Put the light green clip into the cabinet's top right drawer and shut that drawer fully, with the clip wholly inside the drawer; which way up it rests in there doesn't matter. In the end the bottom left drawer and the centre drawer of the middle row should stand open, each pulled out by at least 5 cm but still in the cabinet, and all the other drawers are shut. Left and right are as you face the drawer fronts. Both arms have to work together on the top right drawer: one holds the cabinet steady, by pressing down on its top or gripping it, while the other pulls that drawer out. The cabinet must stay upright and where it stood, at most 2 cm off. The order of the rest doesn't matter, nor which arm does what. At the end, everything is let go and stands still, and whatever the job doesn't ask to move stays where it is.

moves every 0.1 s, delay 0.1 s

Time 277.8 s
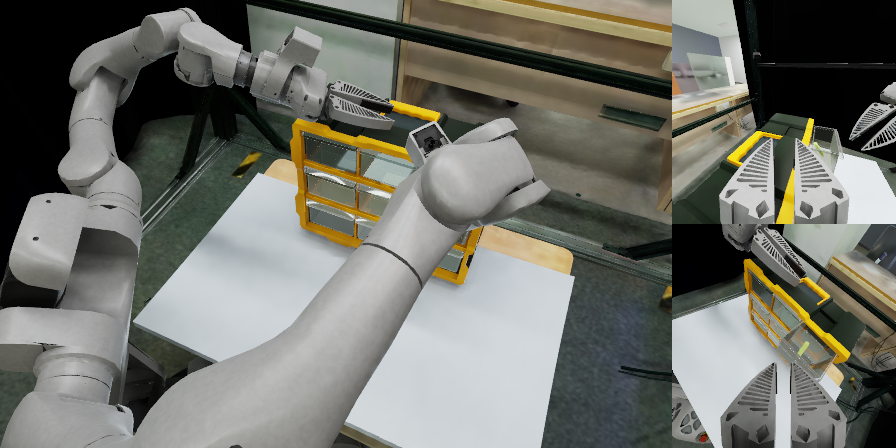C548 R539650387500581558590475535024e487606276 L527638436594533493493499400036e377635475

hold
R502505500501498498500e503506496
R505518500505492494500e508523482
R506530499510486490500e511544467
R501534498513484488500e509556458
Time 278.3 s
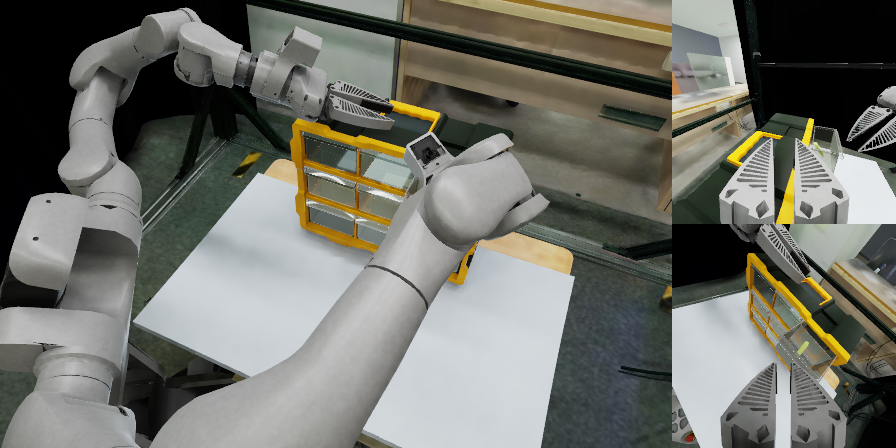C548 R541654388501579562585466541024e488611272 L527638436594533493493499400036e377635475

R495529496513486489500e502555460
R493520496510491493500e498539471
R496510497505496498500e498519486
R498503499
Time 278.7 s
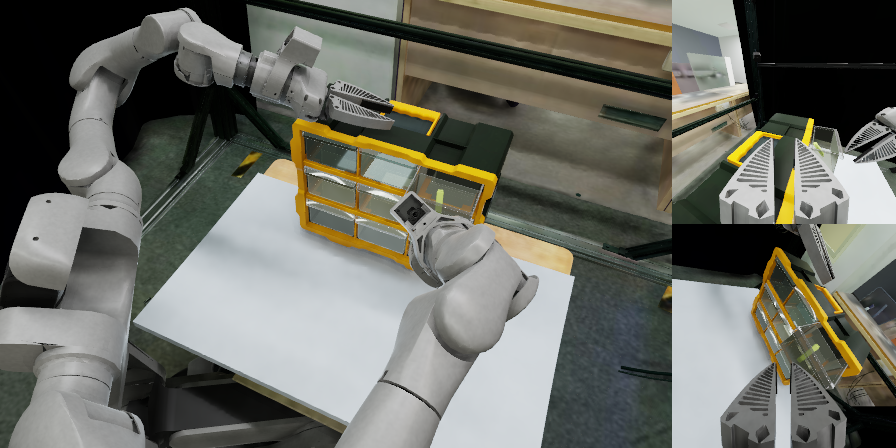C548 R540663387501569573571449548024e490628259 L527638436594533493493499400036e377635475

hold
hold
hold
R503500505
R506499510
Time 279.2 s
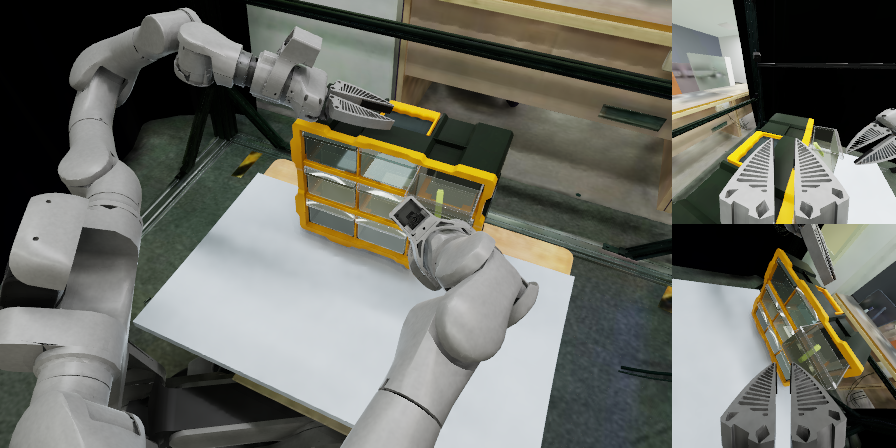C548 R539663387500568573571448548024e490629259 L527638436594533493493499400036e377635475

R506499510500501499500
R505500511
R506501512
R505500508
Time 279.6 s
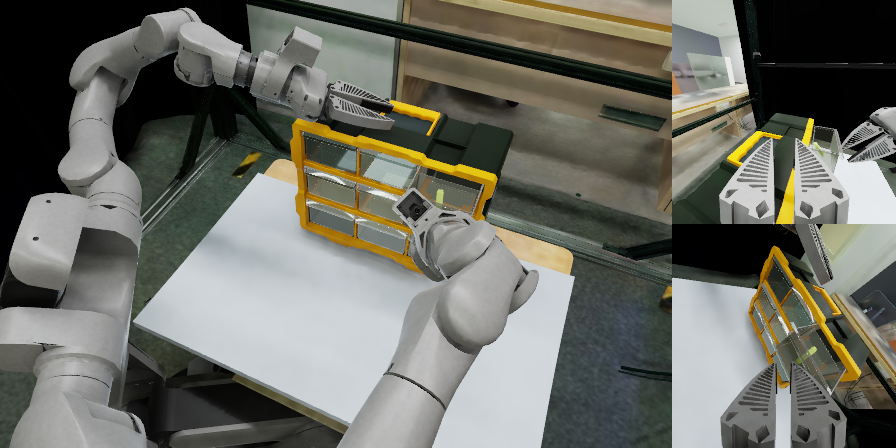C548 R541663391501568573570447548024e492628262 L527638436594533493493499400036e377635475

R506501509
R507500511
R506500510
R506500510
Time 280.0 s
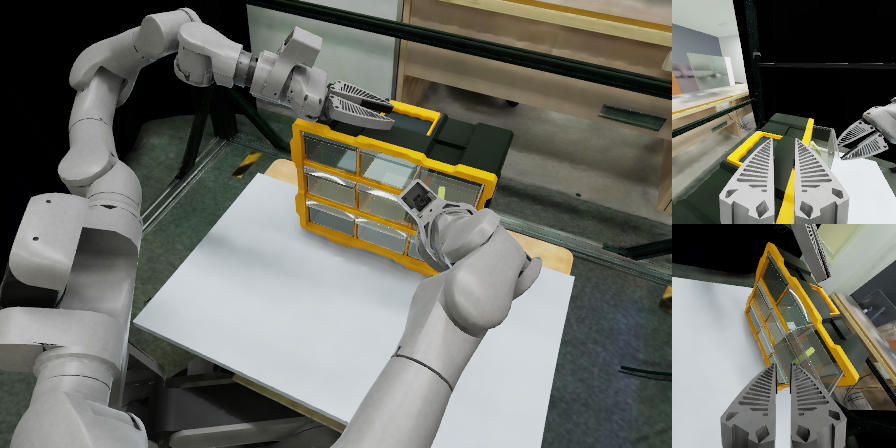C548 R543663395501568573570447548024e494628266 L527638436594533493493499400036e377635475

R507500512
R505500510
R505500510
R506500512
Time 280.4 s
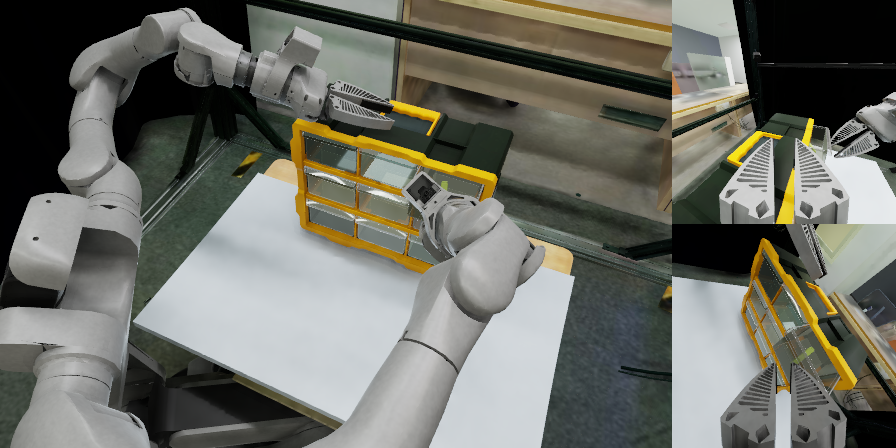C548 R545663399502568573571448548024e495628270 L527638436594533493493499400036e377635475

R504500510
R503499510
R504499511
R504499511
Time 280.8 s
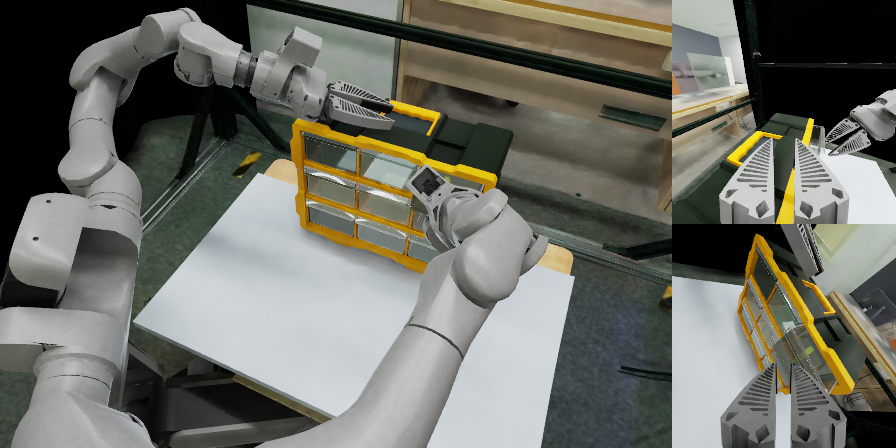C548 R547663402502568573571448547024e497627273 L527638436594533493493499400036e377635475

R502499507
R502499506
R502499507
R502499508
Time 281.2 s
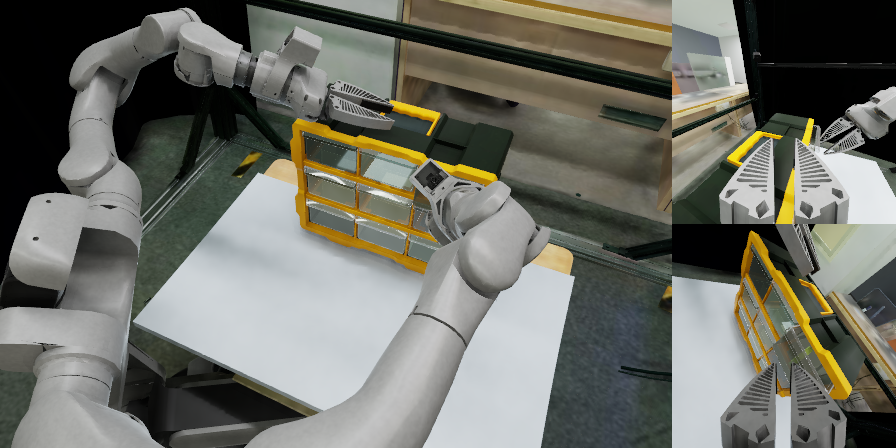C548 R549663405502568573571448547024e498628276 L527638436594533493493499400036e377635475

R502499507
R501499506
R501499506
R501499505
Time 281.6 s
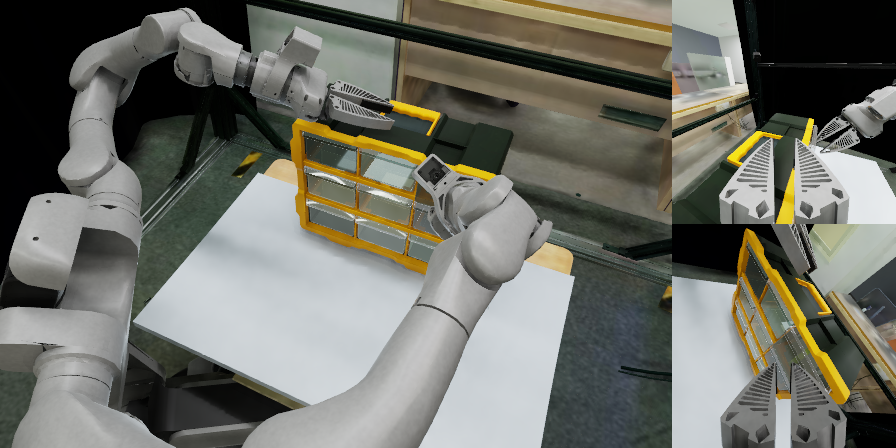C548 R550663407502568573571448547024e499628279 L527638436594533493493499400036e377635475

R501499505e500495506
R501499505e500495506
R502497505
R502497505
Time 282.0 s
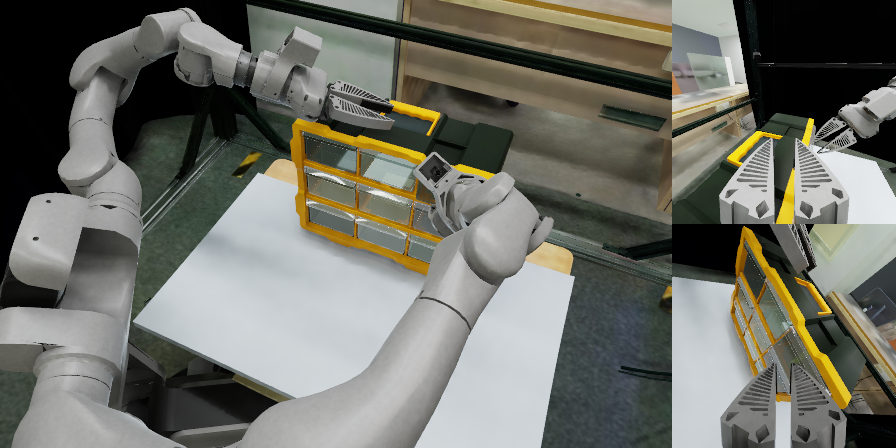C548 R550664409501568573571448548024e499627281 L527638436594533493493499400036e377635475

R502498504
R502498504
R502499504
R501500504
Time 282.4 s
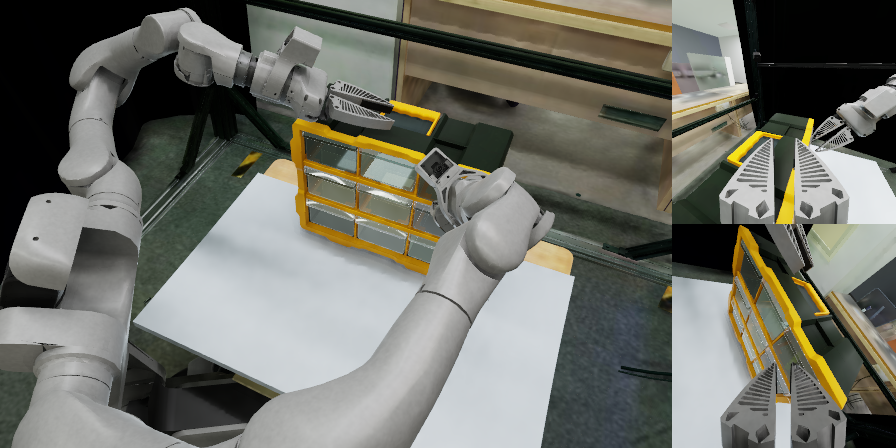C548 R552663411502568573571447547024e500627282 L527638436594533493493499400036e377635475

R500500504
R500499504
R501499504
R500499503
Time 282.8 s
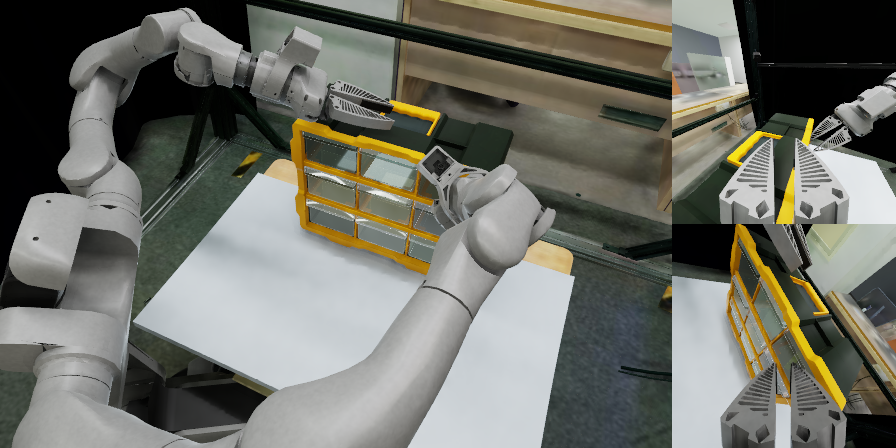C548 R552663412502568573571448547024e500627284 L527638436594533493493499400036e377635475

R499499502
R499499502
R499499502
R499499501
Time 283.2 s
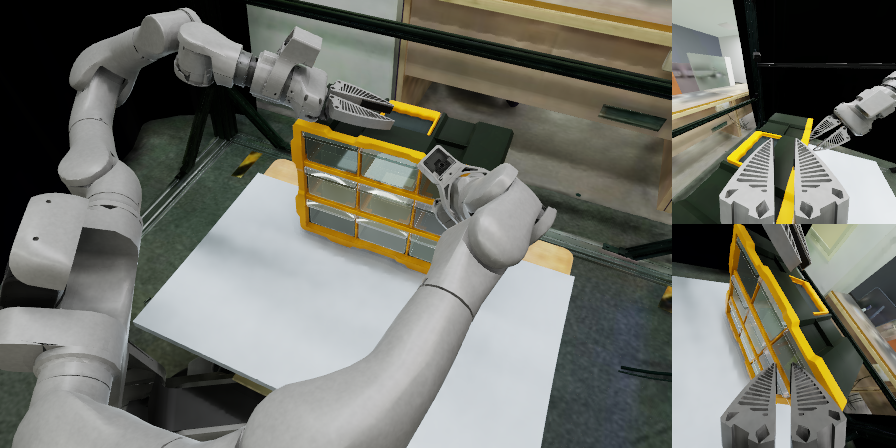C548 R553663412502568573571448547024e500627284 L527638436594533493493499400036e377635475

R498499501
R499499501
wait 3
R500501499500499499500e500501499
R501505497500497494500e499503492
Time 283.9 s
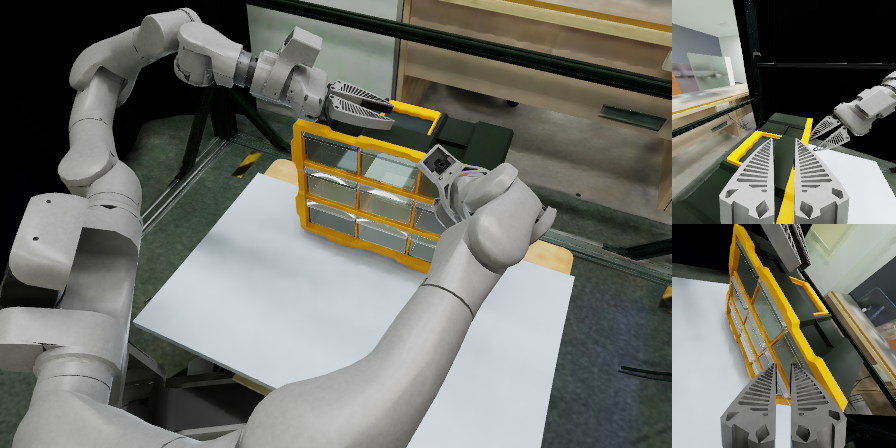C548 R552663412501568573571448547024e500627284 L527638436594533493493499400036e377635475

R502510493500494487500e498505483
R497514491501491481500e496509473
R489515491502488478500e493511467
R476513492504485478500e491513464
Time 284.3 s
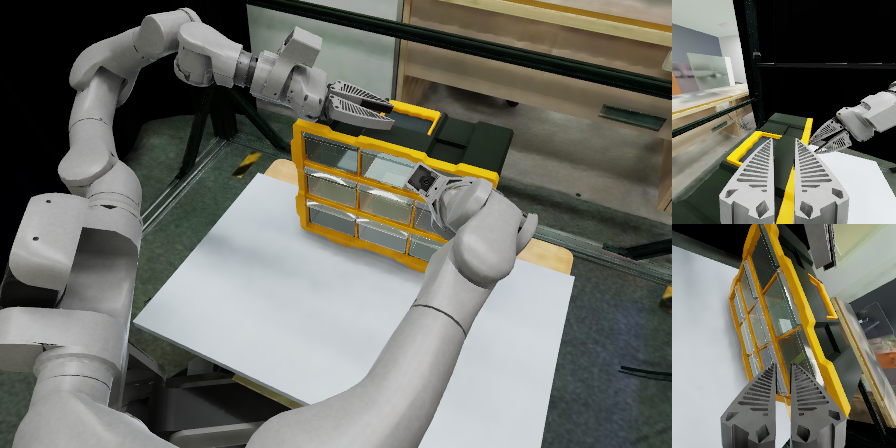C548 R551666411508566574553434553024e499629277 L527638436594533493493499400036e377635475

R463511493505483478500e489515463
R452511493505481479500e487515464
R444508494506480481500e486514467
R444507494506482485500e486513472
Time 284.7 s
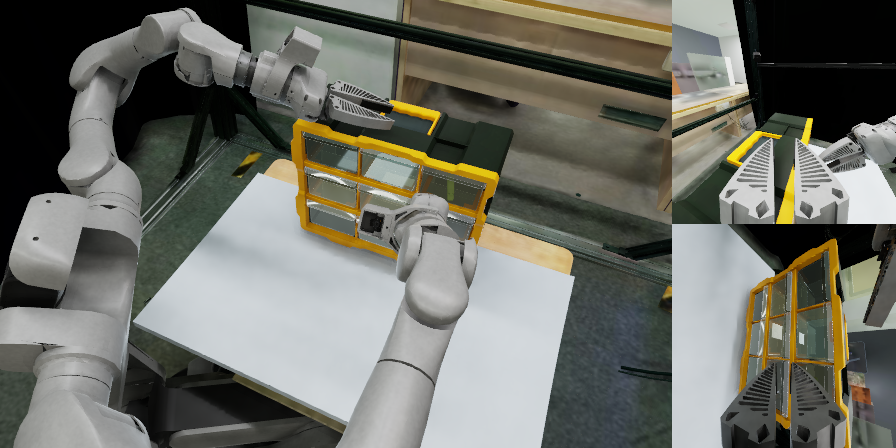C548 R535670410508558581515419557024e495634264 L527638436594533493493499400036e377635475

R453508493504486489500e488511478
R470507494502492494500e492507487
R488504497501497498500e496503494
R499502498
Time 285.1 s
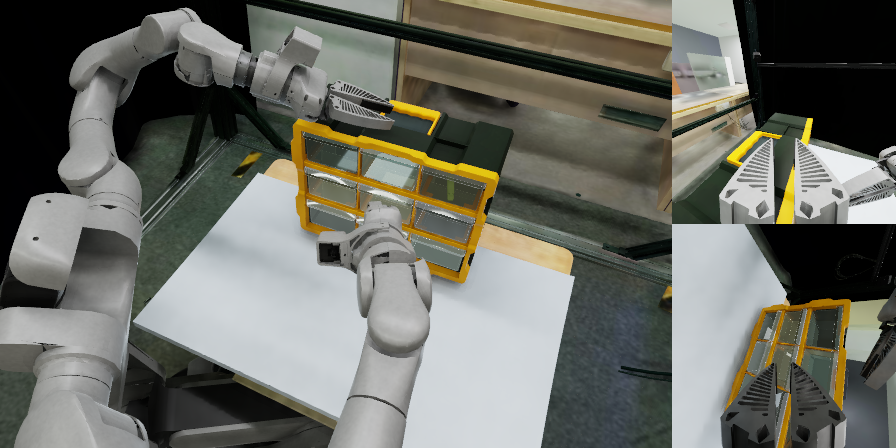C548 R519671408501553585495415553024e491638257 L527638436594533493493499400036e377635475

R502503498
R503503498
R503503499
R503503499
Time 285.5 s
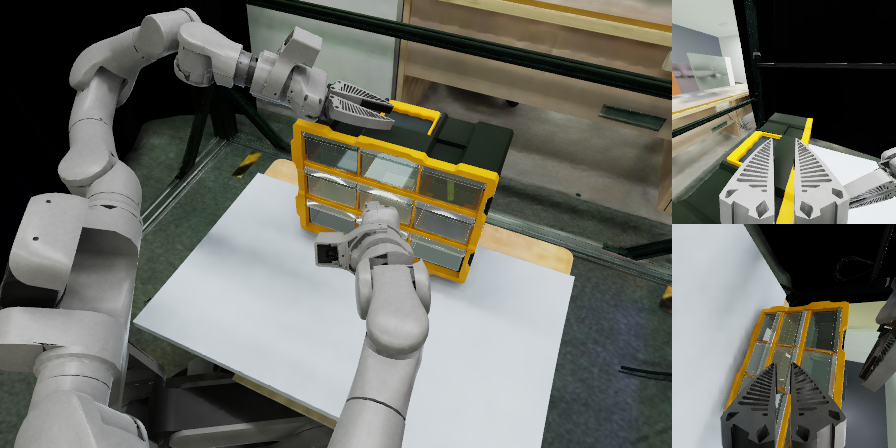C548 R518671408501553585495415553024e490638257 L527638436594533493493499400036e377635475

R502502499
R502501499
hold
hold
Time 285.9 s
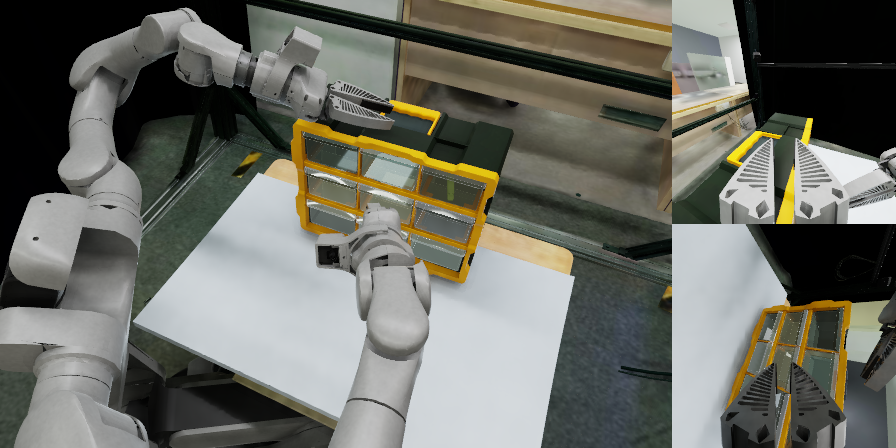C548 R519672408501553585495415553024e490639257 L527638436594533493493499400036e377635475

hold
R502505503e501503501
R503520510502501501500e504513503
R503538520506502502500e507527505
R497554528509502503500e508541507
R487562534512502504500e507553509
